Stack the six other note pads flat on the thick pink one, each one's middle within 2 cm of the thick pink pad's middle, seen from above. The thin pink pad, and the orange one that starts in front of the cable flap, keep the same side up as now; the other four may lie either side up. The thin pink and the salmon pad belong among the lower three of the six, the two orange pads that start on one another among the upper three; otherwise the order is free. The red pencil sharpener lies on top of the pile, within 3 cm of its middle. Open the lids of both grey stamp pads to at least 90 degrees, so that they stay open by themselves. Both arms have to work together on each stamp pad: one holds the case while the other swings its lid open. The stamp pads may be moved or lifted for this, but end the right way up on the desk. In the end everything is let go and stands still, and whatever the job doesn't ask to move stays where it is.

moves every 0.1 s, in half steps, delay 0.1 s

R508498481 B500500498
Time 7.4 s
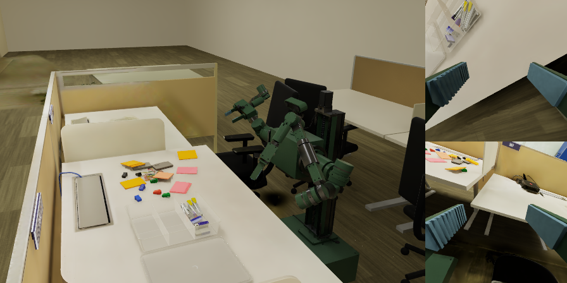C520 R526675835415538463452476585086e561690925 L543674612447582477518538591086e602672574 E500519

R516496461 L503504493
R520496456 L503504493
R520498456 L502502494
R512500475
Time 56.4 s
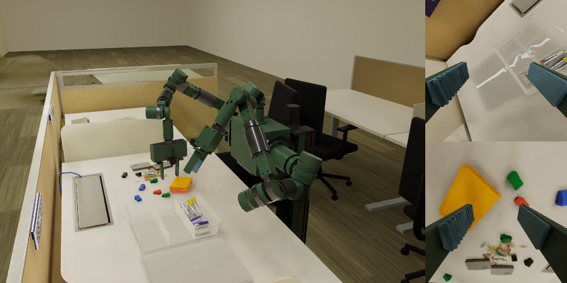C520 R452682631500600500417500444060e449599713 L482632536447582477518538591086e541630498 E482546

R462494477500428500486
R460494477500428500489
R461508479500436500488
R467522482502446500491
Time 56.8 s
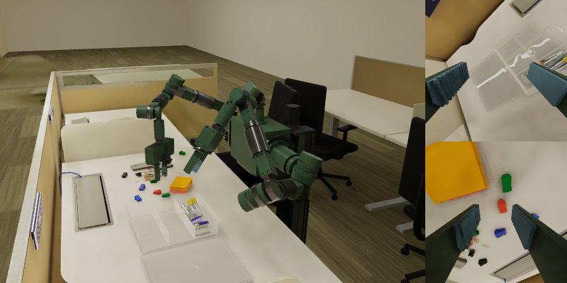C520 R443681626499600500459499409043e447605709 L482632536447582477518538591086e541630498 E482546

R483532491502470500500
R496536498500490500500
R498522500
R500506500
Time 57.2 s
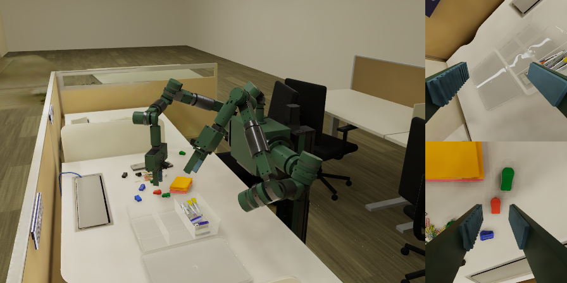C520 R441687624500600501478501402037e445610706 L482632536447582477518538591086e541630498 E482546

hold
hold
R496514500
R492528499500502500500
R494540502
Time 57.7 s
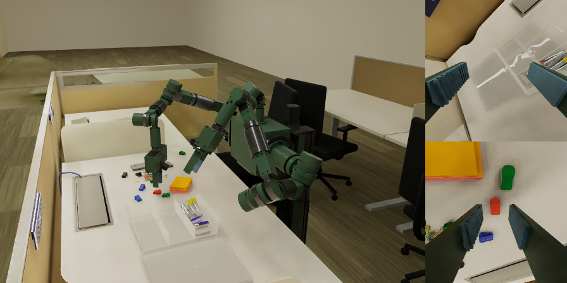C520 R440689624499600501478500403037e445611706 L482632536447582477518538591086e541630498 E482546

R498546502
R498534500
R500522500
R500510500
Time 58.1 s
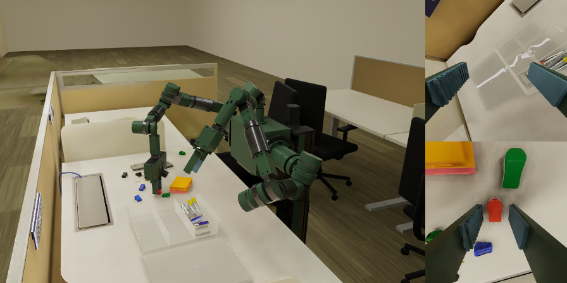C520 R439697624500600501477501403037e443614706 L482632536447582477518538591086e541630498 E482546

hold
R500500500500500500471
R500500500500500500471
R500500500500500500486
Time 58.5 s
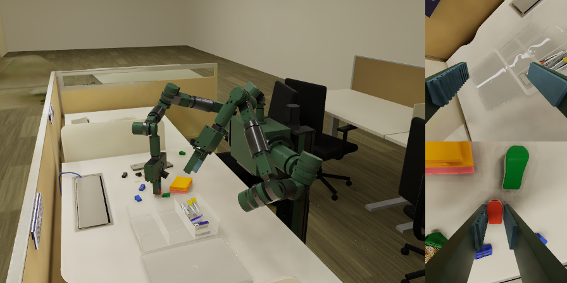C520 R439698624500600501478501403021e443615706 L482632536447582477518538591086e541630498 E482546

R500498500500500500491
R500498500500500500491
R500500500500500500491
R500488500
R500474500
R514448507
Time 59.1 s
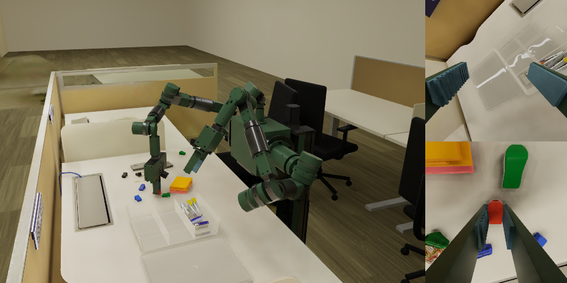C520 R439697624499600501477501403019e443614706 L482632536447582477518538591086e541630498 E482546

R527426514
R562442530
R593464547
R599482551
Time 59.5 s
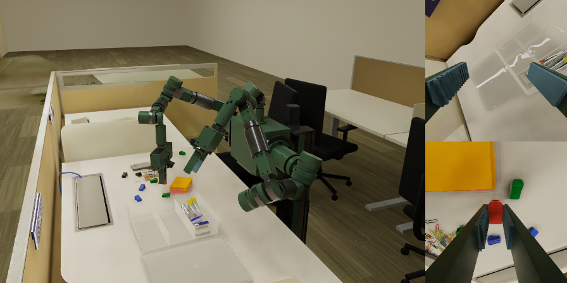C520 R449686629500600501477501403018e445606710 L482632536447582477518538591086e541630498 E482546

R591492547
R558516530
R525536514
R508530505
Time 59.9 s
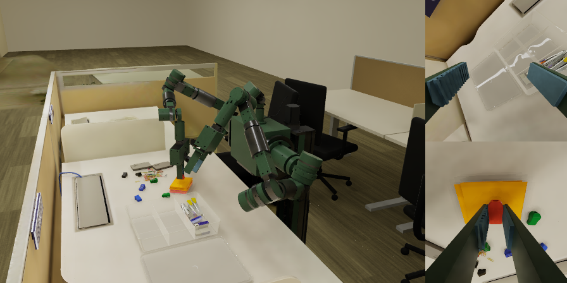C520 R465686637499600501478501403018e447599716 L482632536447582477518538591086e541630498 E482546

R502520502
R500508500
hold
hold
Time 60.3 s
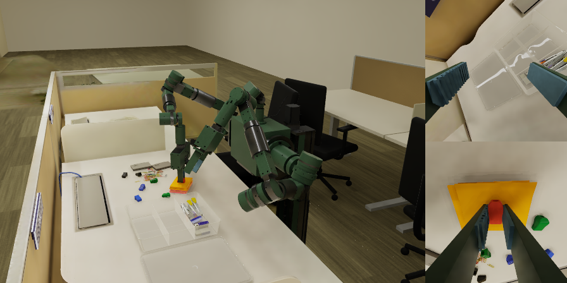C520 R465690638499600501478501403018e446601716 L482632536447582477518538591086e541630498 E482546

hold
R500500500500500500522
R500500500500500500522
R500500500500500500512
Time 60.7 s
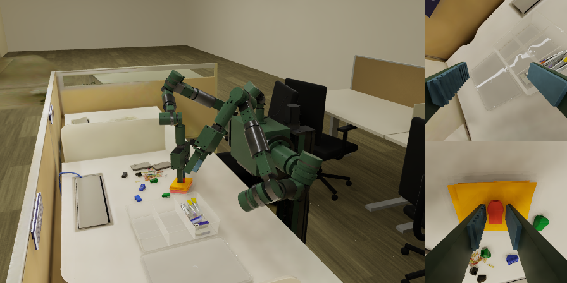C520 R465690638499600501478501403034e446601716 L482632536447582477518538591086e541630498 E482546

hold
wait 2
R500484500 L497500516502500502500
R500470500 L494502530504502502500
R485454511500512500500 L489504565508504507500e506470506
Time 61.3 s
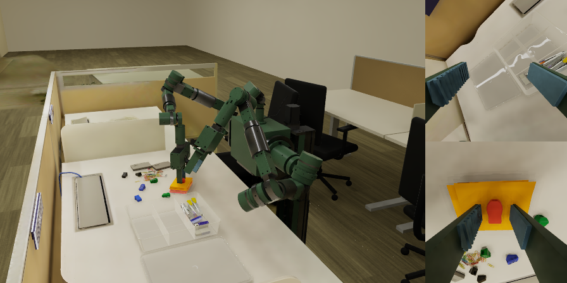C520 R465689637499600501477501403040e446600716 L482632537447582477517537591086e541630499 E482546

R474442526500526500500 L485506595511506509500e503458512
R457464543500544500506 L484504613513508511500
R446490554500556500506 L481506625515508513500
R442498558500560500505 L480508633515508513495
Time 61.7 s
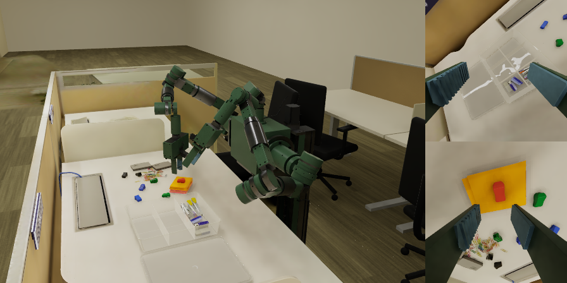C520 R459680643500600500454500411044e446595724 L478634557441580487518529594086e538624503 E482546

R444498556500562500500 L480508631515508511495e452472547
R446498554500564500505 L480510631515508511500e452474551
R448498552500564500500 L480508631515508513500
R448498550500564500505 L480508633515510513495
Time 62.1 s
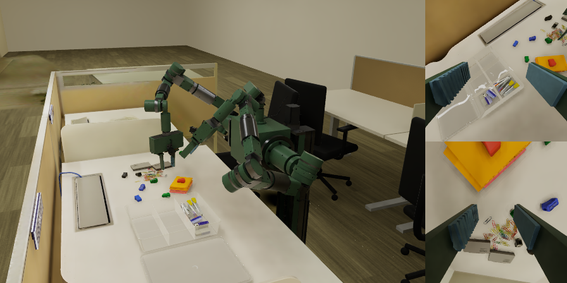C520 R447681655500600501419501442051e445592735 L474635585434575500521519596083e527620513 E482546

R450498551500564500500 L480508631515508513495
R450498551500566500505 L480510631515508513500
R450498551500566500500 L480510631513508513500
R452498551500564500500 L480508633515508511500
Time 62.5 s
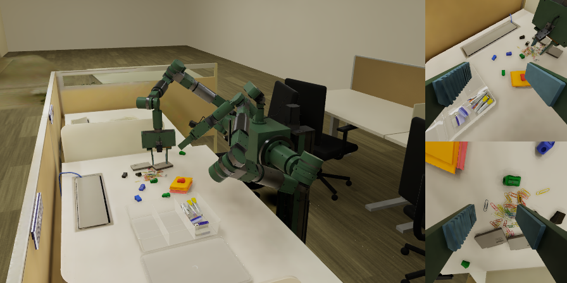C520 R437681666500600501401501487058e445590745 L470637613427567511524510596079e516617527 E482546

R452498551500564500500 L480508633515510511500
R450500551500564500506 L483508621513508511495
R448500550500566500506 L484508609513506511495
R448498552500564500506 L488506577507504509500
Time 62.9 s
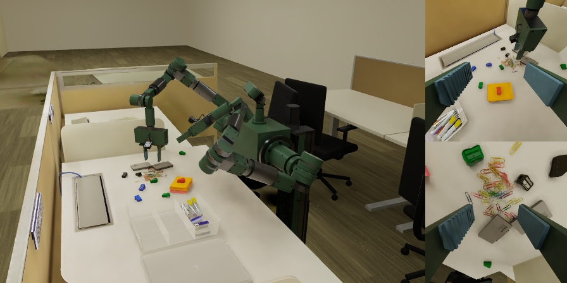C520 R427681677501600501407500536063e446588753 L466638639422559523529502596075e506616543 E482546

R448498554500562502500 L495504548504504504500
R446498556500562500505 L498502522e489510517
R444498556500560500500 L500500506
R448512550500552500505
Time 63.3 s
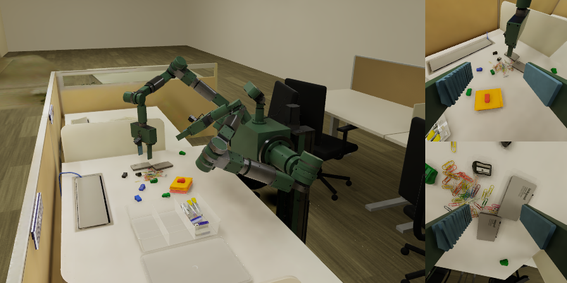C520 R415681688501600501433500574071e447587760 L465639648421556526532500595075e503617550 E482546

R455526545500544500500
R476534526500524500500
R493534510500506500500
R500520502
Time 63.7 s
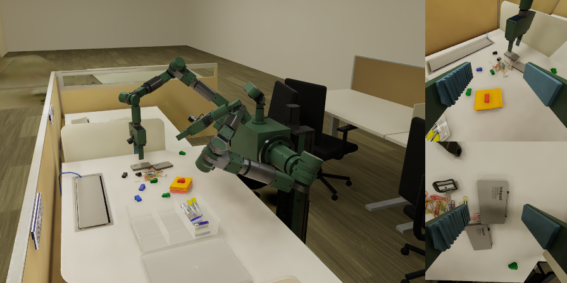C520 R407685695500600501455499589075e447588764 L465639648421556526532500595075e503618550 E482546

R500506500
hold
hold
R500514498498502498500
R500528494496506496500
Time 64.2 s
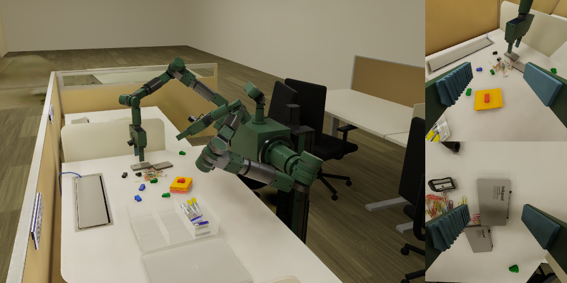C520 R408687695500600500455500589075e446589764 L465639648421556526532500595074e503618550 E482546

R500540494498504496500
R500548496
R502536500
R502522500
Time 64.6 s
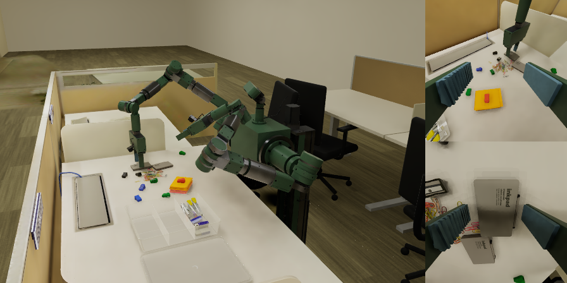C520 R408695694502600499456502590075e443592763 L465639648421556526532500595074e503618550 E482546

R500510500
hold
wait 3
R500502500
R500502500500502500472
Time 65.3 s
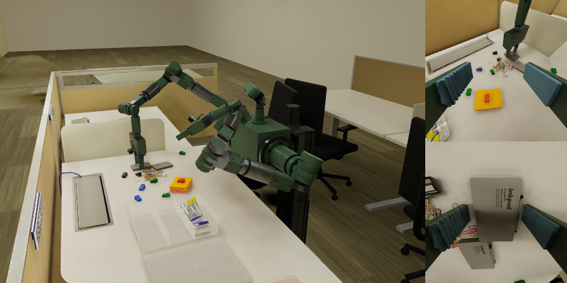C520 R408697694502600499456502590075e442593762 L465639648421556526532500595074e503618550 E482546

R500500500500502500472
R500500500500500500486
R500502500500500500489
R500500500500500500489
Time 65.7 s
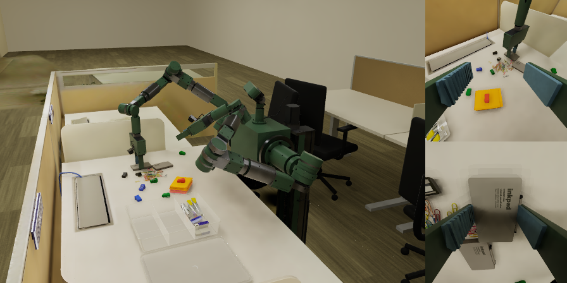C520 R407697694502600499457502590059e442593762 L465639648421556526532500595074e503618550 E482546

R500500500500500500489
R500486500
R500472500
R505444490500504496490
R511420483501510492490
R529422460501522484490
R542432443502530476490
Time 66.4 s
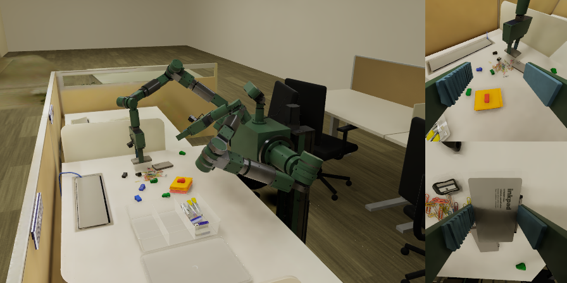C520 R409686692507600500463503593059e444590760 L465639648421556527532500595074e503618550 E482546

R547440435502534472490
R547446433502536470490
R549448433502536470490
R549448433502536470490e474534466
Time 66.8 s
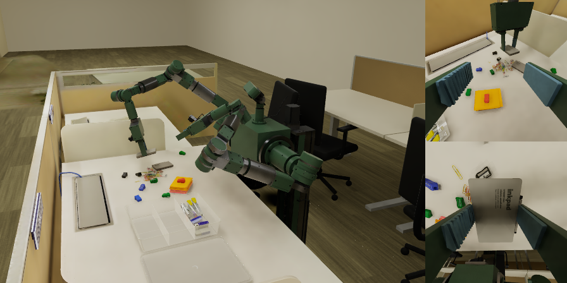C520 R419672679526596496490507599059e444591750 L465639648421556527532500595074e502618551 E482546

R549448431502536470490e470542472 L488508503
R549448431502536470490 L477516506
R544454441502532472490 L459532513
R540458447502528476490e485526483 L443542518
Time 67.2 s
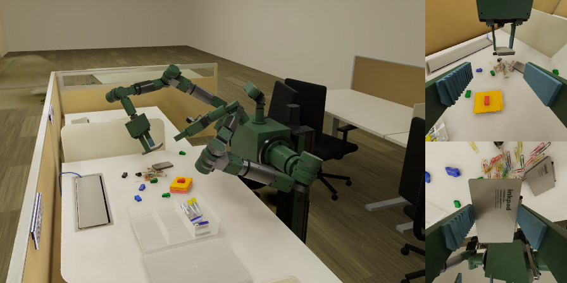C520 R429661664545589488519504598059e440596744 L462641649421555526531500595074e502620551 E482546

R527472464501518484490e480530493 L453536515
R516484477499510490490 L469524510
R507492490500506496490 L485510507
R502498498 L496502502
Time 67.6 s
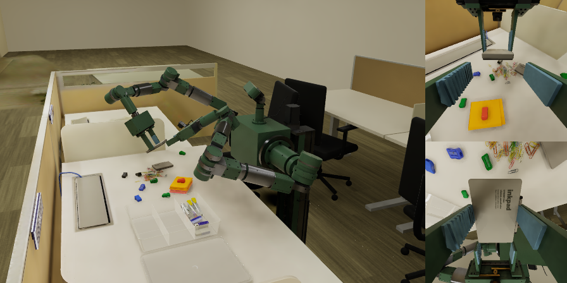C520 R435656658552584483531500595059e438600741 L453648651421556526531500595074e499625552 E482546

Re496508500
hold
hold
hold
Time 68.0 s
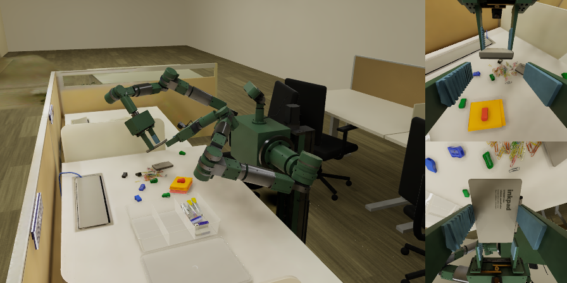C520 R435655657552584482532501595059e437601741 L453648651421556526531500595074e499626552 E482546

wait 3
L488506503
L476514504
L470518506
L469520510
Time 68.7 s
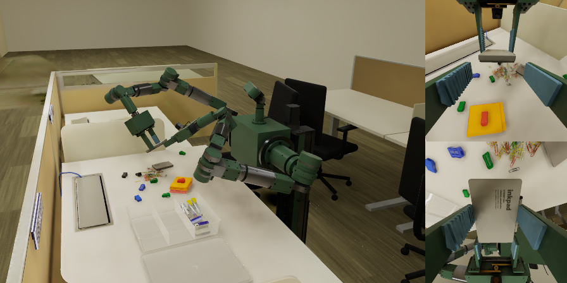C520 R435656657552584482532501595059e437601741 L450649652421556526531500595074e499627553 E482546

L473520508
L477518508
L488510505502500500472
L498502502500500500472
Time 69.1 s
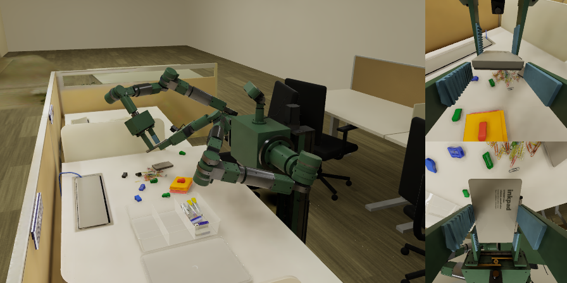C520 R435656657552584482532501595059e437601741 L444653654421556526531500595067e497630554 E482546

L500500498500498500486
L500500498500498500488
L500500500500500500488
L500500500500500500488
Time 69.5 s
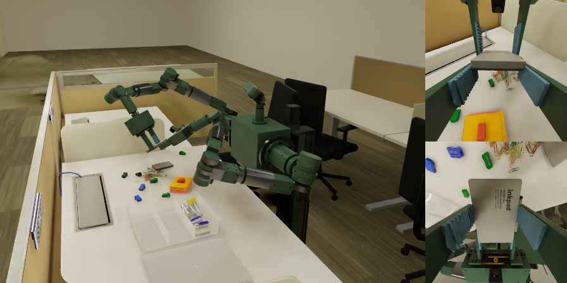C520 R435656657552584482531500595059e437601742 L444653654421556526531499595059e497631554 E482546

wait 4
R498498500494504502490
R498496500488508503490
R496492502477516506490
R494490504469522510490e485522617
